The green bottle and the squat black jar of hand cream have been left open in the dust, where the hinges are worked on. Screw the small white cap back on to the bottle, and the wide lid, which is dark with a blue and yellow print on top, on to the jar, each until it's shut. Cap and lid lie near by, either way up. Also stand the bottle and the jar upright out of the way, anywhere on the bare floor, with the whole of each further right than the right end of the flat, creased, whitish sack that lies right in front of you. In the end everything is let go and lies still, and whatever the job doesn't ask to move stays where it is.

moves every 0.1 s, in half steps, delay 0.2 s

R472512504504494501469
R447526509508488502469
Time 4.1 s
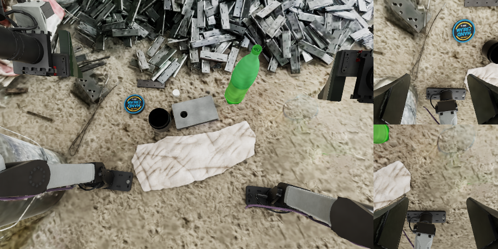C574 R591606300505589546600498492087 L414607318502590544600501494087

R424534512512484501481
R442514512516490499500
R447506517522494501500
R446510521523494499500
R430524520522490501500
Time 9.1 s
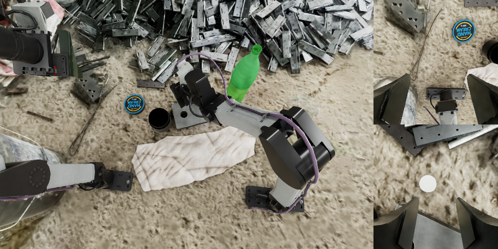C574 R489669335448557564578502562056 L414607318502590544600501494087

R472478515511494506500
R474478515511494506500
R477478513511494506500
R477480513509494506500
R479482510509496504500
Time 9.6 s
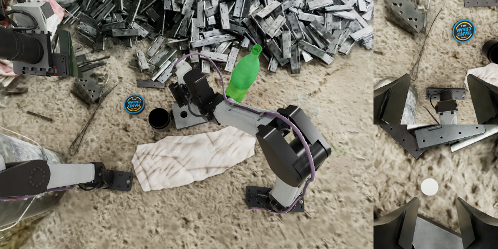C574 R488670336447556564577502563056 L414607318502590544600501494087

R486488507505498503500
R493494503
R500500502
hold
hold
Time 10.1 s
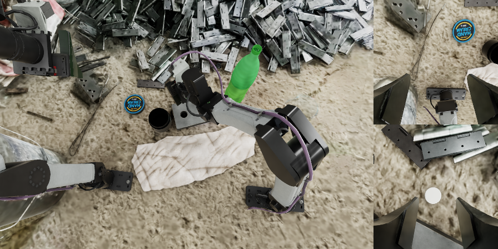C574 R485667337444552565576501565056 L414607318502590544600501494087

R491514502
R481524504
R479526504
R485526501
R493520505
R498516510
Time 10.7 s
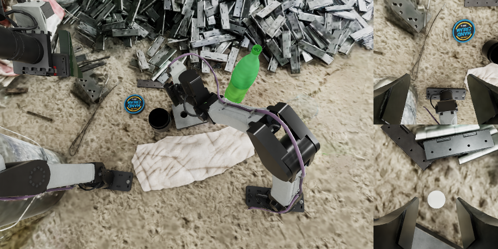C574 R482671337443553564575501566056 L414607318502590544600501494087

R498512508
R501510506
R501510504
R503510505
R503514503
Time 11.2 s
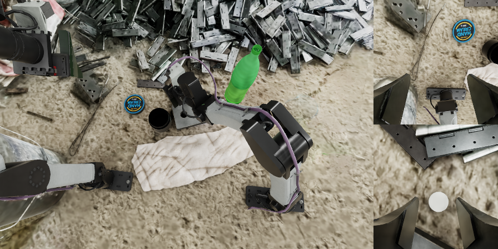C574 R481675338443552563575501566056 L414607318502590544600501494087

R506516501
R506514499
R506512499
R507510497
R509510498
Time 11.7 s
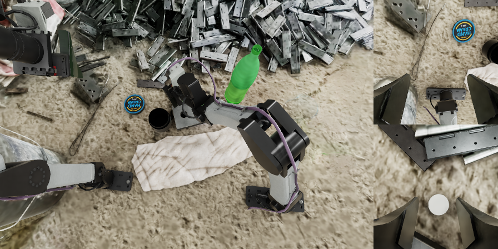C574 R480676339443551564575501566056 L414607318502590544600501494087

R509510498
R509510498
R509510498
R509510498
R509510498
R507510495
R507510495
R505508497
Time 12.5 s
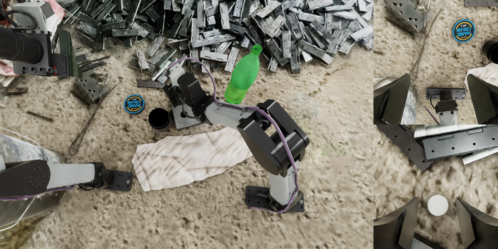C574 R480676339443551565575501566056 L414607318502590544600501494087

R502504498
hold
hold
R500500498500500500460
R500500498500498500460
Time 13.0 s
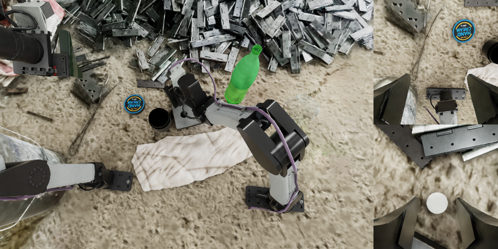C574 R481677339444552565576501565056 L414607318502590544600501494087

R500502498500498498475
R500502498500498498487
R500502498500498498487
R500500498500498500487
R500492498 L527512506505508495500
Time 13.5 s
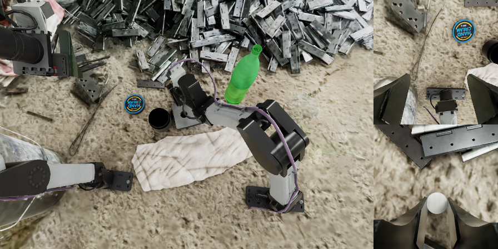C574 R481677339444551565576501565029 L414607318502590544600501494087

R500486498 L553526511512516490500
R500478498 L577534514519522488500
R504450493499496496490 L590522521528524483500
R509422486499492494490 L592510528533522480500
R514396481500490490490 L593510534534522477500
R507398487503490495490 L567500531527514481500
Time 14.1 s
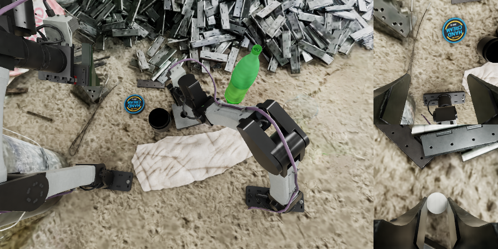C574 R482677338444553564576501565029 L424616318510589545598498482087

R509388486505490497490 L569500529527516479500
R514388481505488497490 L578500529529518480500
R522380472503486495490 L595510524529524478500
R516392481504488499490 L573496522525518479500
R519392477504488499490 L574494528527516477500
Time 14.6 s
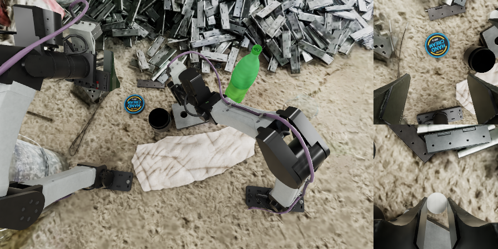C574 R485666334445557562574498567028 L437623321522583552595493470087

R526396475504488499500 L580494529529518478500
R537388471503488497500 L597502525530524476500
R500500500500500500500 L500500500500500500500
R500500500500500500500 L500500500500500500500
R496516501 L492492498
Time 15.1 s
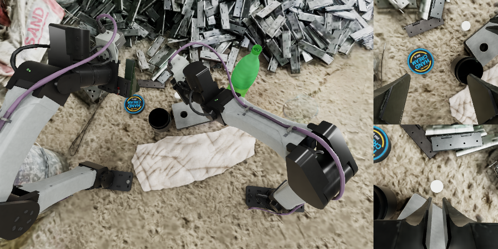C574 R488653329443557559570496571015 L450629322535576555590490458087

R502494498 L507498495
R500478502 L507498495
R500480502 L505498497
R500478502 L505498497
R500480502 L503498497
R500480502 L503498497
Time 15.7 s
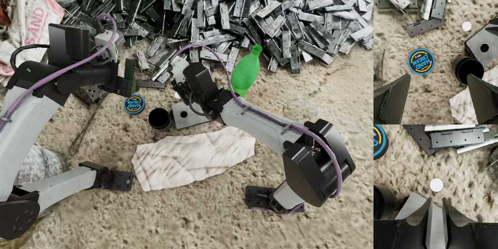C574 R488657329444559558570496571015 L448629323533577555591490459087

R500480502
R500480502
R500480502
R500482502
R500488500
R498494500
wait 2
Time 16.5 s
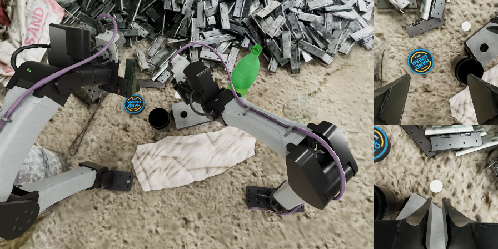C574 R488655330443558559570496571015 L449629323534577555591490459087

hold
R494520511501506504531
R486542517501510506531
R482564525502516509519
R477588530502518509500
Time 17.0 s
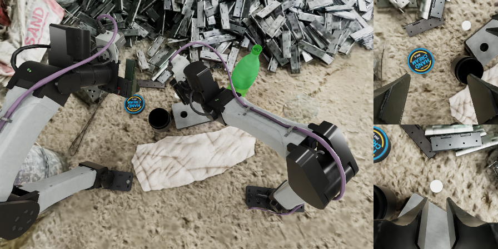C574 R488654330443557559571497571036 L449629322534577555591490459087

R478604526500518508500
R481600521501516506500
R486586517503516507500
R489570514503512505500
R492566507503508503500
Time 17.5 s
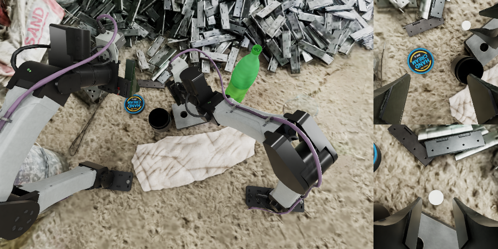C574 R485664335446554565577500564046 L449629322534577555591490459087

R497566503
R498564498
R501564494
R504566493
R504568491
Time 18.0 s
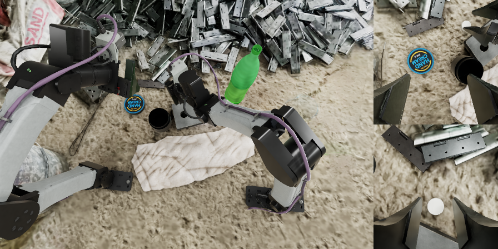C574 R483667337446550568579501562046 L449629322534577555591490459087

R504570491497502495500
R506570489495502495500
R504564489497502495500
R506560489497502495500
R506558489497502495500
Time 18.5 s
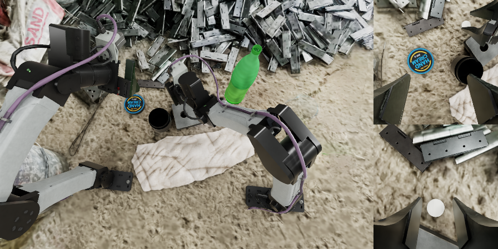C574 R483669338446550568579501562046 L449629322534577555590490459087

R506558489497502495500
R506558489495502495500
R507558487495502495500
R506550489495502495500
R503528495
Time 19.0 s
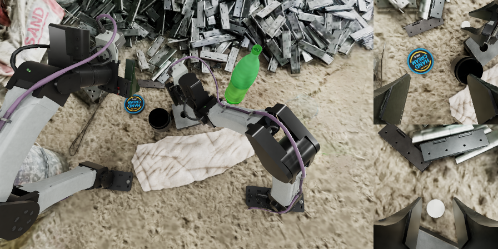C574 R483672337446550568579501561046 L449629322534577555590490459087

hold
hold
hold
hold
R501502494
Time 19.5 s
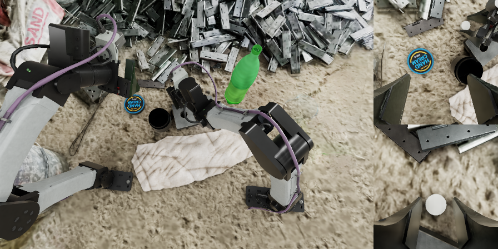C574 R483676336448552568580501561046 L449629322534577555590490459087

R502502492
R502502492
R502502492
R502502492498498498469
R502502492498498498469
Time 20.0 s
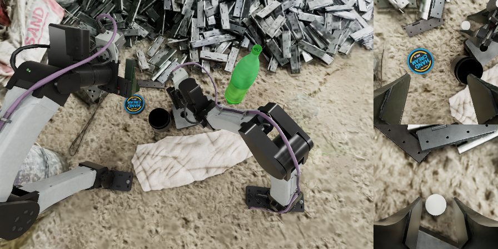C574 R483676336448551569580501560046 L449629322534577555590490459087

R501500494498498498481
R501500494498498498487
R503500495498498498487
R503500495498498498487
R503488495
R501476494
R509448488497494497490
R512420482495488495490
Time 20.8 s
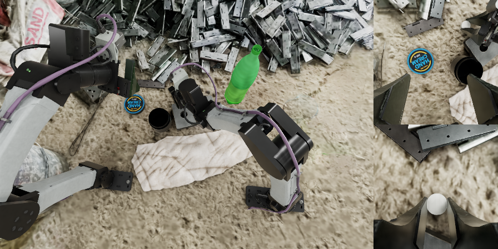C574 R483677336448551568580501560029 L449629322534577555590490459087

R514396481497484495490
R510404490500486498490
R514404491500486500490 L523514507505506495500
R521404488500486500490 L545528512510514492500
R530390486502484500490 L564540518513518486500
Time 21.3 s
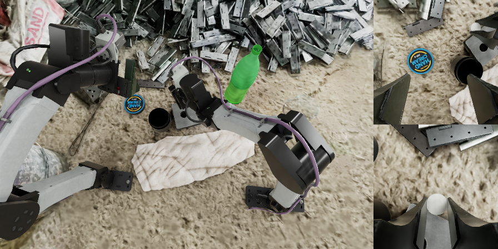C574 R486667331446556563576501564029 L449629322534577555590490458087

R523394497505488503490 L551538521513514488500
R528394496505488503490 L556532526515514485500
R531400490503488503490 L563530530520514484500
R540392484502486502490 L576538528520518482500
R532398493505488505490 L560532525515512485500
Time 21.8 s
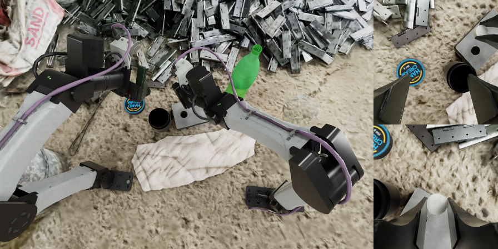C574 R490656326443559558572501570029 L458634323544572554585488448087

R532392493507488506490 L563528530516512483500
R535396489505486505490 L569530529518512481500
R544392485503486503490 L580540525518514481500
R535400491505488505490 L565536522514510484500
R537398489507488506490 L566526524516510483500
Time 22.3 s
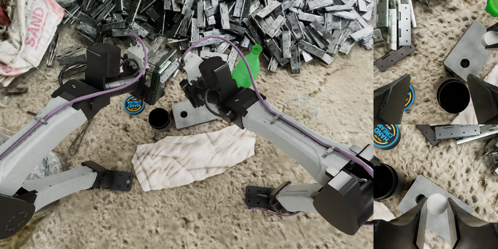C574 R497644322440560553568502574029 L471639325556562555577486438087

R542402484505486505490 L571522523519510479500
R551396482503484505490 L582528519519514479500
R542402486505486505490 L564526516516510483500
R542400486507486508490 L566520516516510483500
R545404481505484505490 L570514515521510480500
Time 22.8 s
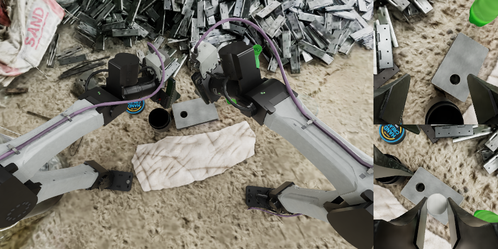C574 R505632319438561550564503576029 L483643326565553554570486430087

R555398481505484505490 L581520511521512480500
R544408485507486506490 L561522509516508483500
R547406481507482508490 L561516511518508483500
R549408480507480508490 L565512512521508480500
R561402484507480508490 L578518507523510480500
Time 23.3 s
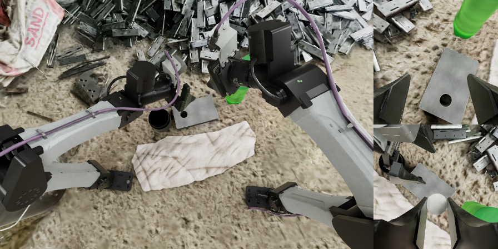C574 R514618318434559547560504580029 L497646326575542552561487422087

R545416483507482508490 L560520505516508483500
R545424483505480507490 L558514506518506481500
R550430484503478507490 L561508509521506480500
R563426493504478509490 L575512504523508478500
R546444494503480507490 L558510504520506484500
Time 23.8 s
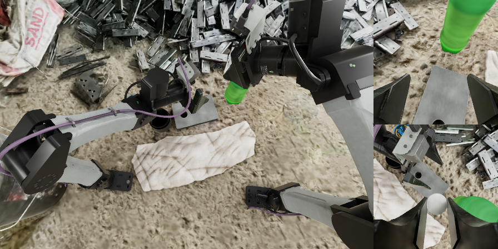C574 R523606318430556544555503584029 L509648326582531549554490416087

R546460497500476508490 L559500513523504480500
R550466505500474510490 L568486519527504477500
R562462515502476511490 L578490519530506476500
R550468507502478511490 L561494513527504481500
R533482501502476511490 L531490517520500484500
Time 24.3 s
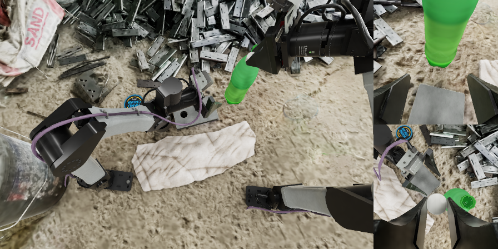C574 R537595322425553540548502588029 L524652324588520543545494411087

R523492499501478513490 L510484519517496487500
R523496507501482513490 L502486519512494490500
R523496509503486513490 L501496516509494494500
R517492508504488511490 L499502516507494495500
R514488503504490511490 L499502516507494495500
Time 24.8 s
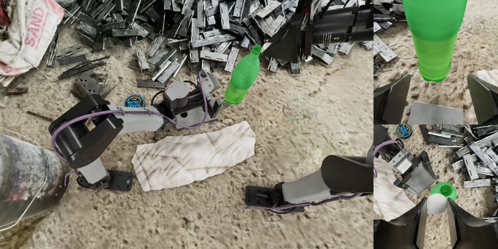C574 R545594327421550534541502591029 L530651324591512541541498409087

R511484504504490511490 L499502514505496497500
R512486503502492511490 L497500512505496497500
R513488505502492511490 L498496508
R514492503500492510490 L499498504
R510490500500494510490
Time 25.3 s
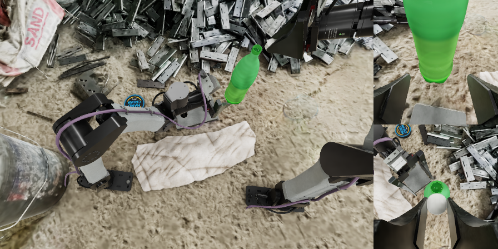C574 R548595330419548533537500593029 L530651325590509542542499409087

R505490495500496510490 L498504500
R502488490500496510490 L498506500
R500486492500496510490 L498506498
R500488490498498510490 L498506498
R502488490498498510490 L498506498
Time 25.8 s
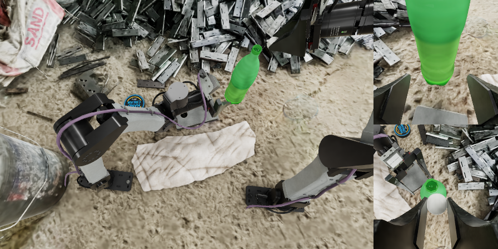C574 R549595331418548532536500593029 L530651325590507542543500410087

R502490492498498508490 L498506500
R501492494 L498504498
R498494498 L498506498
L498504498
R499502504 L498504498
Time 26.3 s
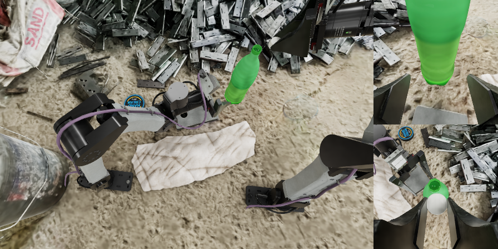C574 R549593330416544531535501594029 L530651325590507542543500410087

R501504504 L498504498
L498504498
L498504498
L498504498
L498504500
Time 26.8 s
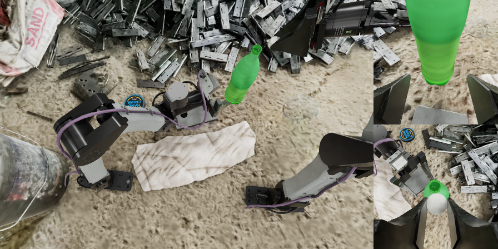C574 R549593330415544530534502594029 L530651325590507543543500410087

L517504508
L535504516
L552504525
L555498528
L545498518
L538500514
L532502513
L532504513
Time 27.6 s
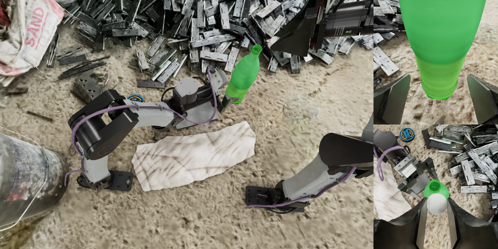C574 R549593330415544530534502594029 L538651330590507542543500409087

L529502510
L523502507
L521502507
L523502507
L525500507
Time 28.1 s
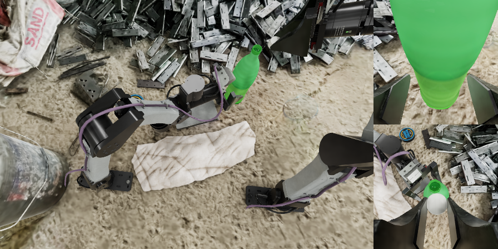C574 R549593330415544530534502594029 L542651332590507543543500410087

L523500507
L517500506
L514500503
L510502502
L510500502
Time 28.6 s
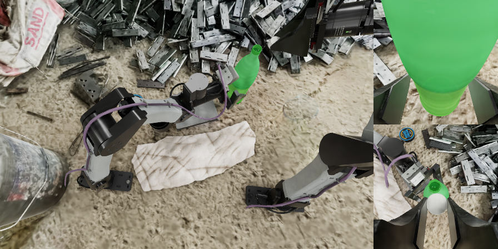C574 R549593330415544530535502594029 L544651333590507543543500410087

L510500500
L510500500
L508500500
L506500501
L502502500
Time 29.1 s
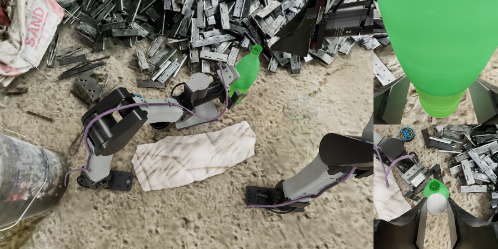C574 R549594330416544530535502594029 L545651333590508543543500410087

hold
hold
hold
L500500500500500500471
L500500500500500500471
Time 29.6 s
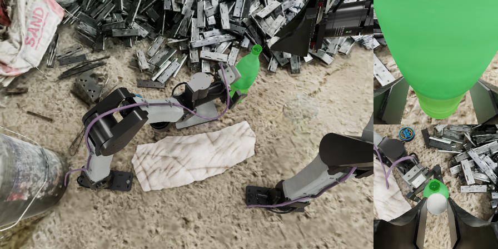C574 R549594330416544530535502594029 L546651333590508543543500410087

L500500500500500500482
L497500503500498500486
L497500503500498500486
L497500503500498500487
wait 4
R485500501503500507490
R472502504507500516490 L500502502
R461504508509500516490
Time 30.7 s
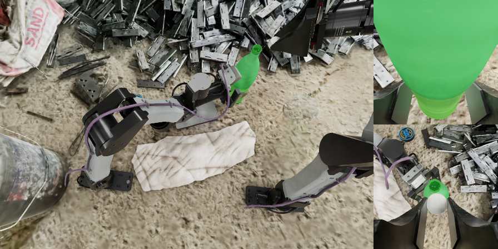C574 R549594330416544530535502594029 L546651333590508542543500410072

R455488517517498514490
R461480520519498508490
R472488518515498507490
R483496513511498506490
R484500507507498504490
